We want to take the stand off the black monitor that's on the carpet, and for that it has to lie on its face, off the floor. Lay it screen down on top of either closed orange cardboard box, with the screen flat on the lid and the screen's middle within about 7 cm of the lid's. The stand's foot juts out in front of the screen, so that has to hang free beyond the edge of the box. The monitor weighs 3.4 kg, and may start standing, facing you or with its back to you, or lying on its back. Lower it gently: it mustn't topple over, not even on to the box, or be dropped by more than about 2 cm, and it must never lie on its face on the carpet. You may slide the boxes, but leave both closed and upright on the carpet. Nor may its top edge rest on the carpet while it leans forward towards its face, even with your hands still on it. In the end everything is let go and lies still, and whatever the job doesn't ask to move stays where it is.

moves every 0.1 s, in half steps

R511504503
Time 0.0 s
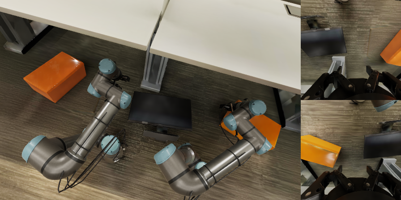C556 R655720386512587547403500524087 L475716432512586549403501523087

R521508508498502501500
R532512511
R539516514497504502500
R543516514497504502500
R546516515497504502500
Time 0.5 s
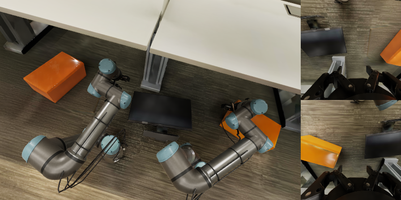C556 R659722387511588546403499525087 L475716432512586549403501523087

R544514516497504502500
R546514515497504502500
R546514515496506500500
R546514515497506499500
R547516516497506499500
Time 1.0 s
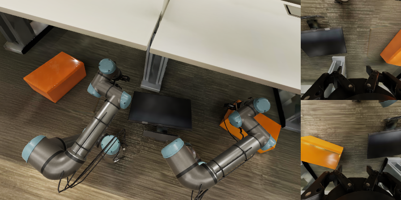C556 R666724389512589544404499528087 L475716432512586549403501523087

R545516517
R545516517497504502500
R545516517
R541514515
R543514514497504502500
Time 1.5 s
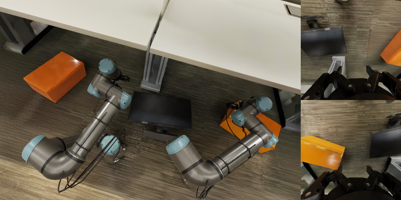C556 R672727392512590542404499530087 L475716432512586549403501523087

R543514514
R546514515496506500500
R546514515496506500500
R546514515496506500500
R544516516
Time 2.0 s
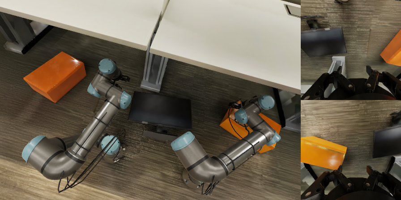C556 R679729394512591540405499532087 L475716432512586549403501523087

R545516517
R541514515498504501500
R541514515
R543514514497504502500
R546514515
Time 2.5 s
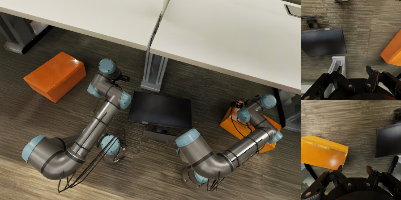C556 R685732396512591539406498534087 L475716432512586549403501523087

R547514516497504502500
R547516516497504502500
R547516516497506502500
R547516516497506502500
R543514514
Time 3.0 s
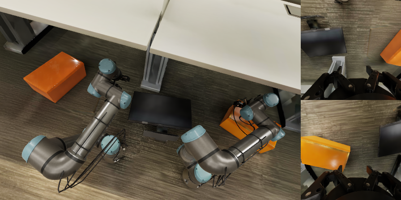C556 R691734399512592537407498536087 L475716432512586549403501523087

R543514514
R543514514496504500500
R546514515
R546516515496504500500
R547516516
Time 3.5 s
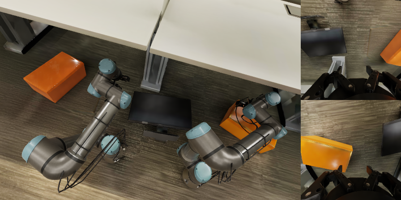C556 R698737401512593535407498538087 L475716432512586549403501523087

R545516517497504502500
R545516517
R541514515497504502500
R543514514
R543514514497506502500
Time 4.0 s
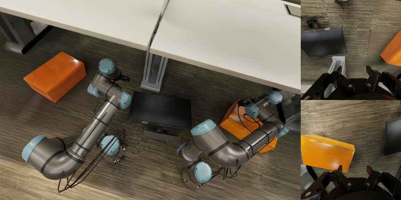C556 R704739403512594533408498539087 L475716432512586549403501523087

R546514515497506502500
R546516515497506502500
R547516516496506500500
R547516516
R547516516
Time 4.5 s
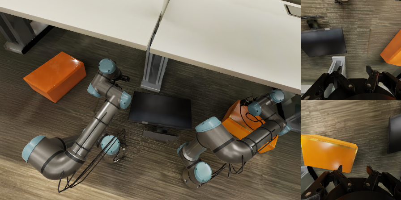C556 R711742405512594531409498542087 L475716432512586549403501523087

R543514514498504501500
R541514515
R543514514497504502500
R546516515
R546516515497504502500
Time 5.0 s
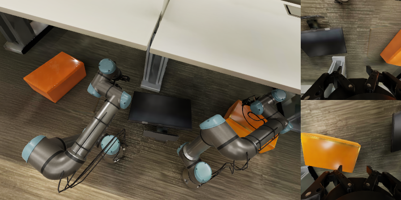C556 R717744408511595529410498543087 L475716432512586549403501523087

R546516515497504502500
R546516515497506502500
R546518515497506502500
R543516514496504500500
R543516514496504500500
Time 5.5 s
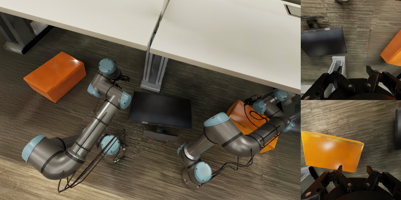C556 R723747410511596527411497546087 L475716432512586549403501523087

R543516514
R544516516497504502500
R544516516
R545516517497504502500
R546518515497506502500
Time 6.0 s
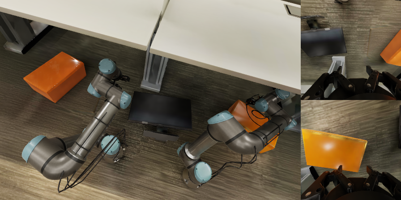C556 R729749412511596525412498547087 L475716432512586549403501523087

R546518515497506502500
R543516514497506502500
R543516514
R543516514497504502500
R545516513
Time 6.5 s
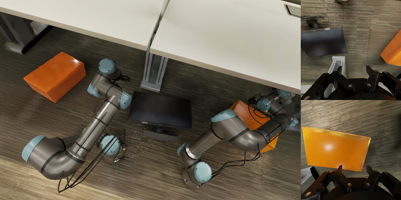C556 R736751415511597524413498549087 L475716432512586549403501523087

R545516513497504502500
R546518515497504502500
R546518515497504502500
R546518515496504500500
R543516514496504500500
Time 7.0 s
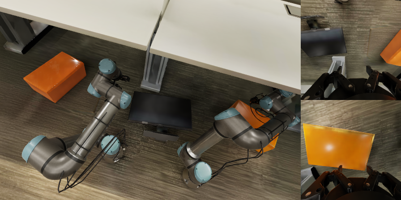C556 R742754417510597522414498551087 L475716432512586549403501523087

R542516512496504500500
R543518514497504502500
R541520515497504502500
R543520514497504502500
R543520514497506502500
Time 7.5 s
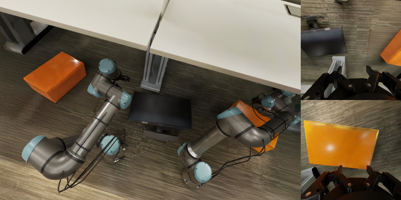C556 R748757419510598520415498553087 L475716432512586549403501523087

R544520516497506502500
R546522515497506502500
R540520513
R540520513
R539522512497504502500
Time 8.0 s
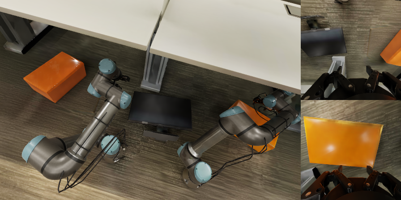C556 R755760421510598518416498555087 L475716432512586549403501523087

R540522513
R542524512
R542524512497504502500
R543524514
R543524514497504502500
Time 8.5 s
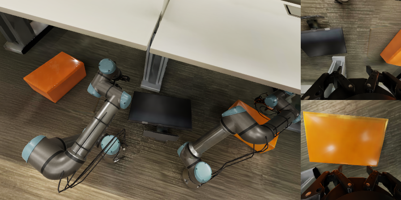C556 R760763423509598516417498556087 L475716432512586549403501523087

R539522512
R539522512497504502500
R539522512497504502500
R539524512496504500500
R542524512496504500500
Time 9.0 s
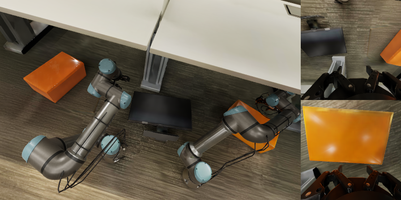C556 R766766425509599515418499558087 L475716432512586549403501523087

R542526512496504500500
R542524512497504502500
R540524513
R538522513497504502500
R528518509
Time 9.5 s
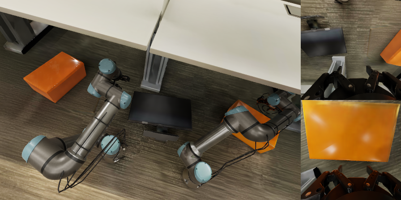C556 R772770427508599513419499559087 L475716432512586549403501523087

R526516508
R525514506
R523514507498504501500
R523514507
R523514507
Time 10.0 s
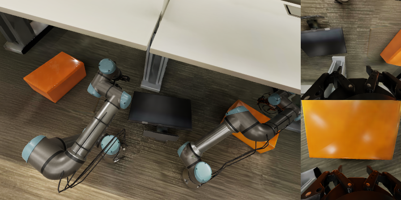C556 R775772429508599512420499560087 L475716432512586549403501523087

R522512506
R521512504
R518510503498502501500
R516510504
R515510502
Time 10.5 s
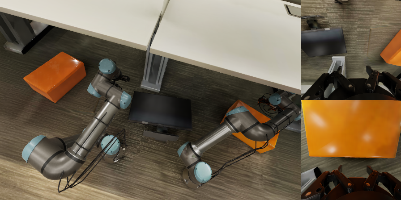C556 R778773430508599511421499561087 L475716432512586549403501523087

R514508504
R513508502
R513508502
R510506501
R510506501498502501500
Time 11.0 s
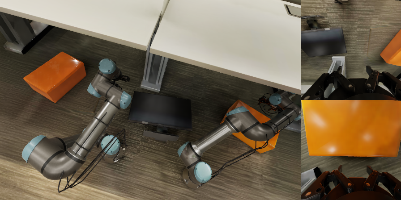C556 R780774430508599511421500561087 L475716432512586549403501523087

R510506501
R510506501
R508506502
R508506502
R508506502
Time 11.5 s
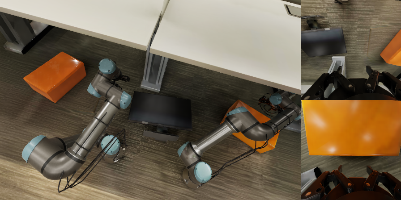C556 R781775430507599510421500562087 L475716432512586549403501523087

R508506502
R508506502
R508506502
R507504500
R504504500
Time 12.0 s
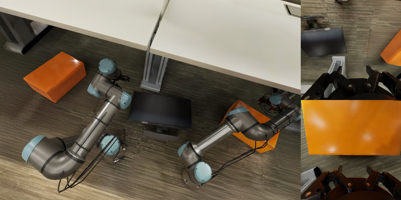C556 R782775431507599510421500562087 L475716432512586549403501523087

R504502500
R503502498
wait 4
R502514499497502502500
R500526500495502503500
R500536500493502504500
R498542504491500505500
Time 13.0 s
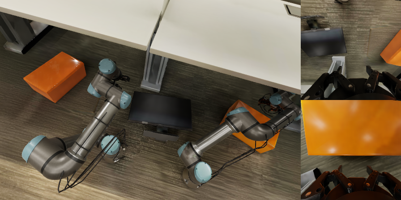C556 R783778430506599508422500562087 L475716432512586549403501523087

R496546505492500507500
R496548505492500507500
R496546505492500507500
R494546501492500507500
R495546499492500507500
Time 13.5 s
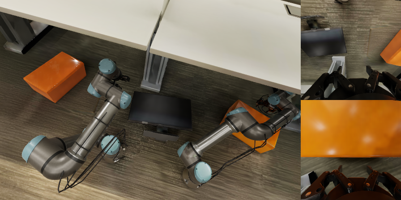C556 R782785431503600504422500563087 L475716432512586549403501523087

R492548495492500507500
R491548493491500508500
R487544489491500505500
R484538484491500505500
R481528483491500505500
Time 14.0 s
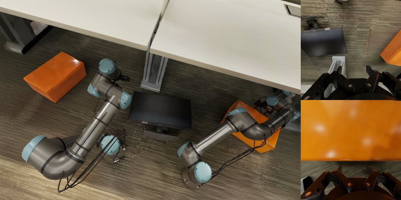C556 R781792429500600500422500563087 L475716432512586549403501523087

R480522482492500507500
R480510482495498503500
R480502482
R481498479
R481494479
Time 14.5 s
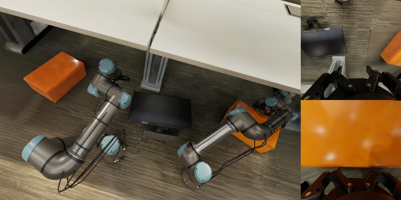C556 R778794426498600497422500562087 L475716432512586549403501523087

R478494474
R474496469
R472496465
R470496462
R469494460
